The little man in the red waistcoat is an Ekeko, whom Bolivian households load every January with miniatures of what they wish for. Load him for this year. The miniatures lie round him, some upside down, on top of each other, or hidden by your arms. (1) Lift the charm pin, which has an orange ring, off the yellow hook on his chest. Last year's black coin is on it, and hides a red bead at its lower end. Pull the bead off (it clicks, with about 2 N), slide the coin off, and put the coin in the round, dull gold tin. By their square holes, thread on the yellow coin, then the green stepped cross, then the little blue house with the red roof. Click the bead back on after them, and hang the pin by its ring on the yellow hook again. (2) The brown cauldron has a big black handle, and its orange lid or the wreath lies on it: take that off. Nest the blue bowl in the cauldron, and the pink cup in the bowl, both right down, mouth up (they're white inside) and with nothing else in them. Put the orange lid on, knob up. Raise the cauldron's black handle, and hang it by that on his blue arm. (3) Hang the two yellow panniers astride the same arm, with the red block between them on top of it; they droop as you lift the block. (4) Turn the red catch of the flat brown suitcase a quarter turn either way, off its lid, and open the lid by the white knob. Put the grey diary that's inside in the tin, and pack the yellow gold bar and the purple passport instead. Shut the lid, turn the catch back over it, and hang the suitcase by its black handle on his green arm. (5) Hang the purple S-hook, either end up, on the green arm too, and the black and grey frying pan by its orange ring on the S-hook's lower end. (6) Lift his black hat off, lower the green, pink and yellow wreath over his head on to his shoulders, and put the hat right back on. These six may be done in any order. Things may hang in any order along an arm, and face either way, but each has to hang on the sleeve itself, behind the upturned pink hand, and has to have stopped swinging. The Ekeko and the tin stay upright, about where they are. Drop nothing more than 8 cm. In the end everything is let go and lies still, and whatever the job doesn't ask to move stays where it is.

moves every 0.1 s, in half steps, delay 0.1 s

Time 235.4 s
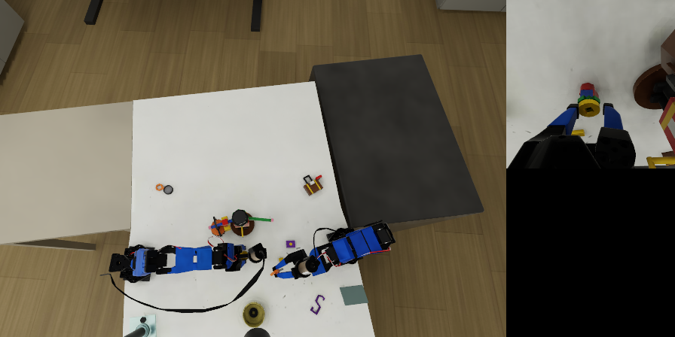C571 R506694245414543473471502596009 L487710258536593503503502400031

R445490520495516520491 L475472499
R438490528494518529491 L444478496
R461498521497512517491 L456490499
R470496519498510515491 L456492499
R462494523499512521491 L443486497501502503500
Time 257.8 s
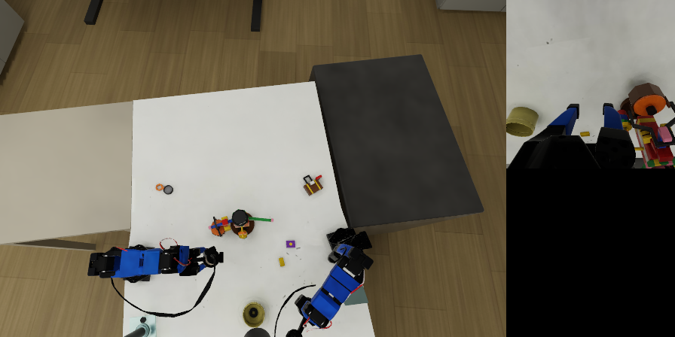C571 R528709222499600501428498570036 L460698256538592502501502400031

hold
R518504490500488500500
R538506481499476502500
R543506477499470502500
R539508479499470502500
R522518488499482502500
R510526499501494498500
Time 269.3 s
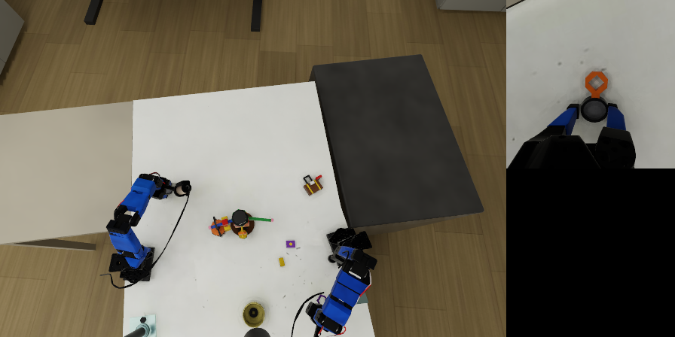C571 R536711218499600502417498556020 L421719311501600501475501403032

L500500500500500500483
L500500500500500500491
L500500500500500500491
L500500500500500500491
hold
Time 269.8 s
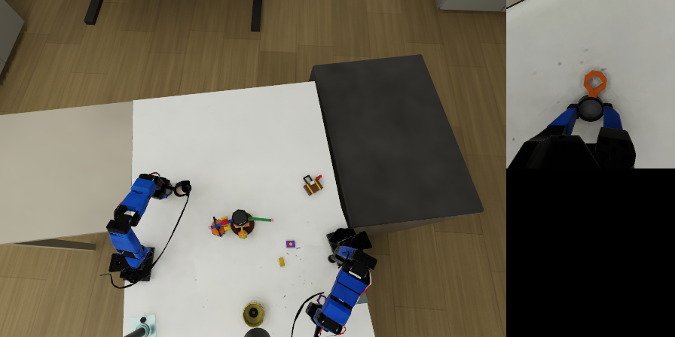C571 R536711218499600502417498556020 L421719311501600501475501403030

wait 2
L501474503
L501448506503500499490
L501446506
L500456507
L501478503
L501488506
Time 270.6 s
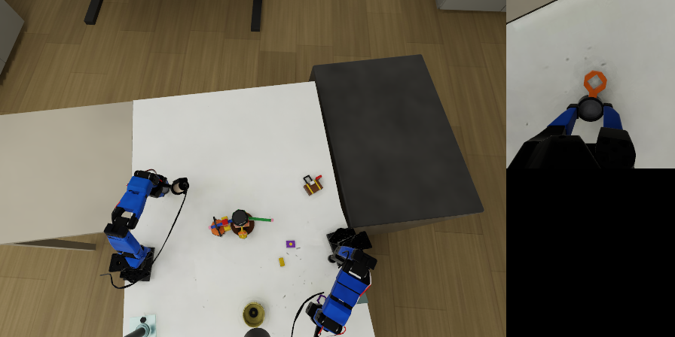C571 R536711218499600502417498556020 L421711311501600500475501403030

L501494503
L501494503
L501494503
L501494503
L502496501
hold
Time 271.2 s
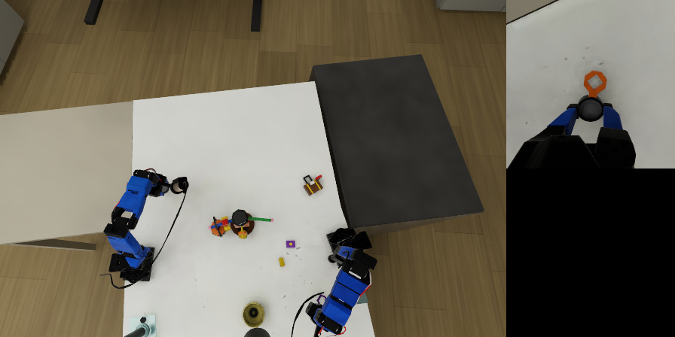C571 R536711218499600502417498556020 L421710311501600501475501403030

hold
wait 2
R489492503492510505490 L518492478500514500490
R478484505485518509490 L537486455500526500490
R478486505485516509490 L538492453497526501490
R479488508488516509490 L531490451497526501490
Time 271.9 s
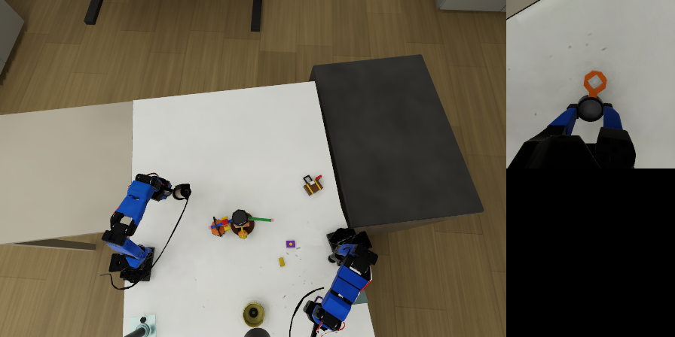C571 R532707219493599493421499561020 L426707305501600502464502407030

R472480506484520511490 L531484442497530501490
R478482505485518509490 L526488450497526501490
R478484505485518509490 L521486447497526501490
R471480505483520513490 L520482437499532502490
R476484504486516510490 L516488451500526500490
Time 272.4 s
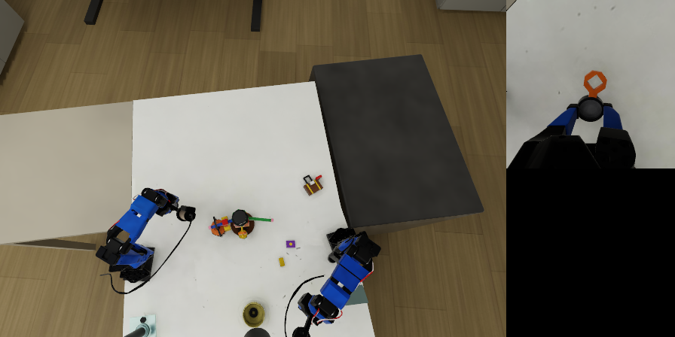C571 R525701220480596479431501573020 L433702292502600502443503418030

R474486505485516512490 L513492452499528502490
R462482507481522516490 L517492442499536502490
R457482509478524520490 L521494443499542502490
R455486508478524520490 L521498447499542502490
R451496507479524518490 L519500451499540502490
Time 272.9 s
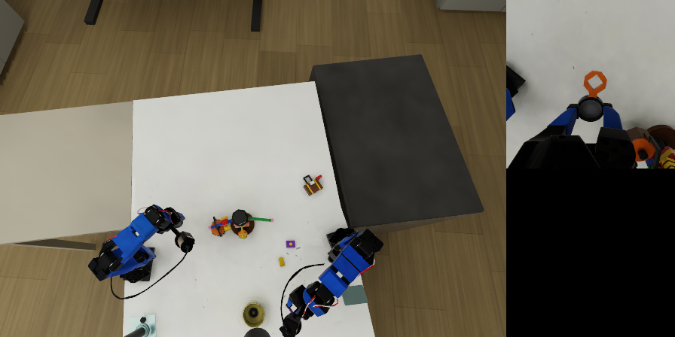C571 R515696222461586468444506583020 L438700279503600502421504439030

R447502509481524519490 L518502452499540502490
R447506514481524519490 L516504451499540502490
R448506515481524519490 L513502449499540502490
R449504518481522519490 L506502449499542502490
R449504522483522520490 L500504451499540502490
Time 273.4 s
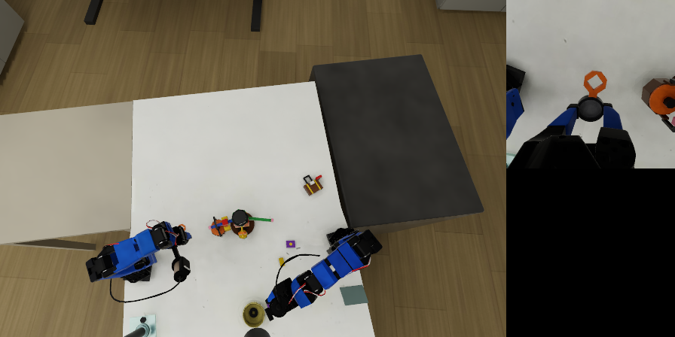C571 R502694225439570463458511590020 L442699268504600501406504467030

R449506525483522520490 L502502452500540500490
R450504528483522520490 L503500453500540500490
R449500529485522521490 L505500454500540500490
R447494528484520523490 L507500455499540502490
R444494529484520525490 L512498454500540500490
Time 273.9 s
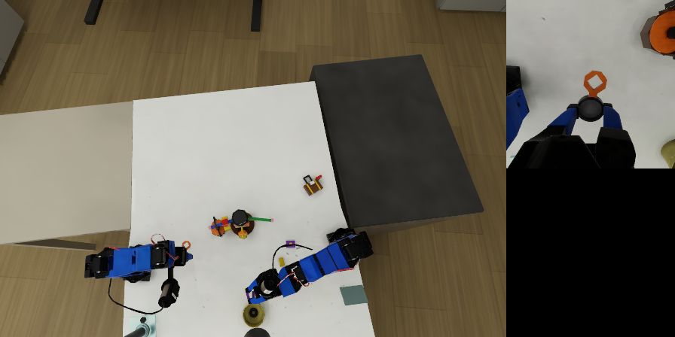C571 R487694233418548469474518595020 L444699255505600499400505506030

R439494533484520525490 L516498451499540497490
R464496520489512514490 L512498470499524497490
R464494520491512515490 L511498471500522500490
R447494528489516521490 L516498458500532500490
R457496527491514515490 L513498463500526500490
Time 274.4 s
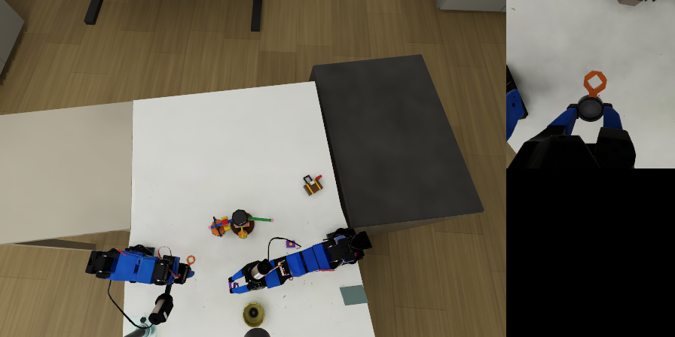C571 R474692241407529477484523596020 L446698246504600498405504532030

R460492527491512518490 L512498462500524500490
R452492532491514522490 L515498457501526503490
R456498534491514518490 L511498460501524503490
R465492526493510515490 L507500478500514500490
R474496524494508510490 L501502494
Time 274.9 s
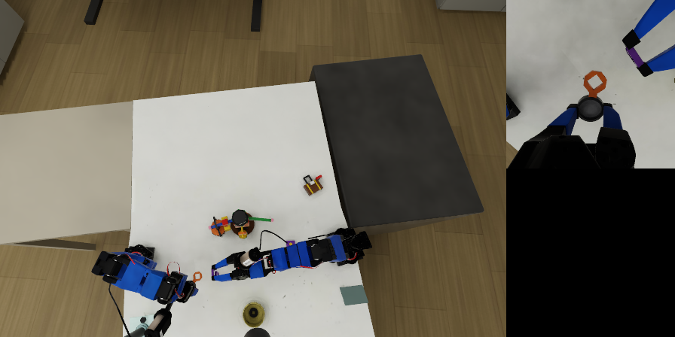C571 R465691248402515485489525596020 L449697238504600497412505547030

R480498521495506508490
R483498516496506507490
R486498510496504507490
R489498510494504506490
R488500511495504504490
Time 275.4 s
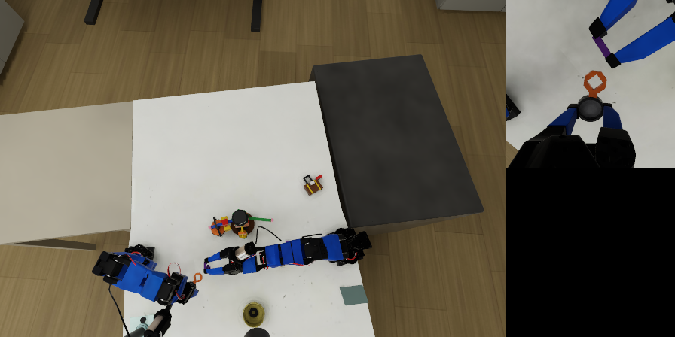C571 R460691252401508490493527596020 L449698237503600497413504548030

R488498511497504505490
R491502511497504505490
R493502507
hold
hold
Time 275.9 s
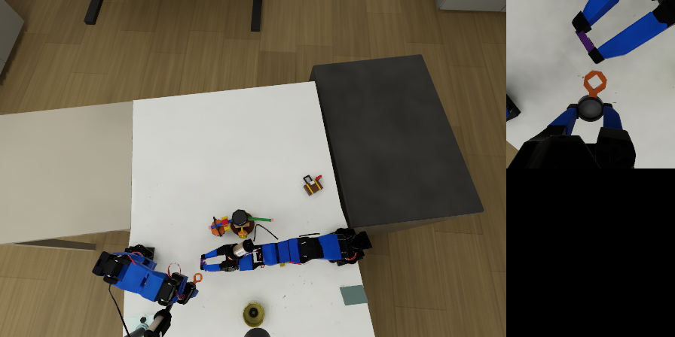C571 R458690254400504492493527596020 L449698237503600497413504549030

hold
hold
L511504509498490499490
L521510515499482497490
L515508514499484497490
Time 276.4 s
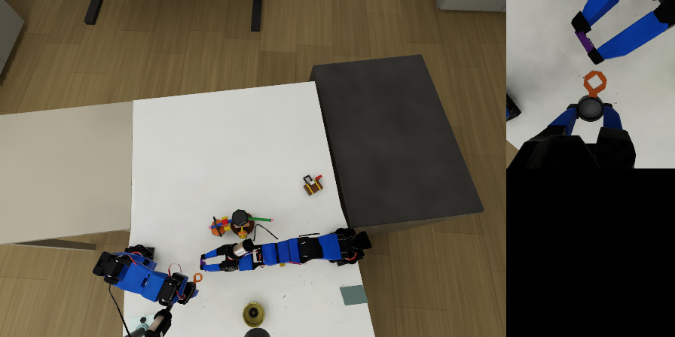C571 R458691254400504492494528596020 L450698238503600497412503548030

L512506515499488497490
L517506518499484497490
L512506515500488500490
L505508510501492503490
L505512508501494503490
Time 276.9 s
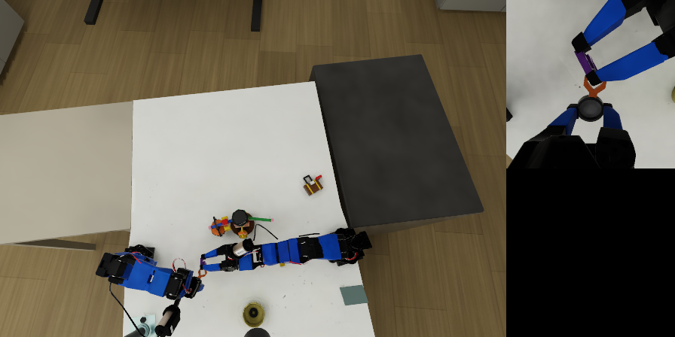C571 R458691254400504492494528596020 L453700240503600498409503540030

L505512508502494501490
L501512506
L501514503500498500490
L499516502
L496512502
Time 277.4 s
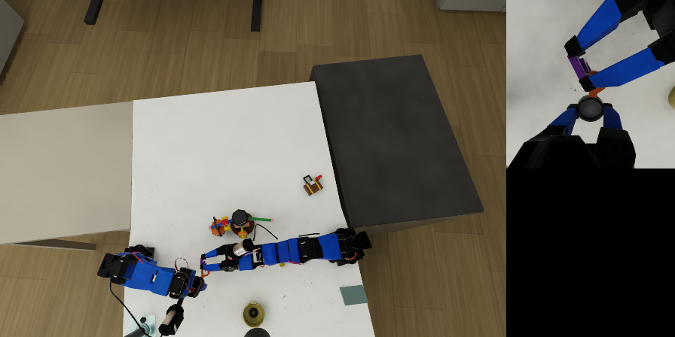C571 R458692254400505492494528596020 L454702240505600497408506540030

L496506502
L498504503
L498504503
L498504503
L498504503
L498504503
L498504503
L499502502
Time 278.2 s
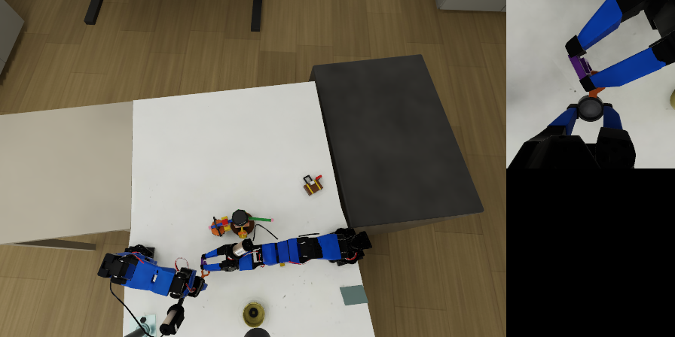C571 R458692254400506492494528596020 L454703240505600497408506539030

hold
hold
hold
L499500502501500503516
L499500502500500500516
L500498500499500497512
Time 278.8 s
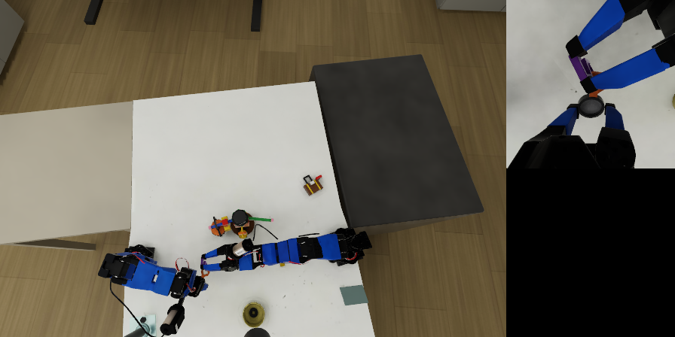C571 R458692254400505492494529596020 L454704241503600498408504539042

hold
hold
hold
hold
L501492503
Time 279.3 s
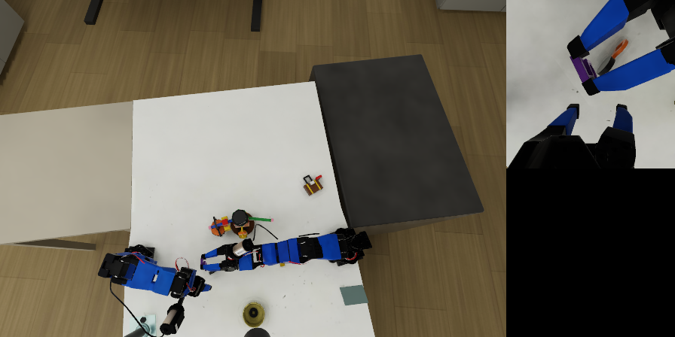C571 R458692254400505492494529596020 L454704241503600498408504539044

L497486505499498497500
L490486496499502497500
L483490485501510503500
L487496487501510506500
L491494485500510500500
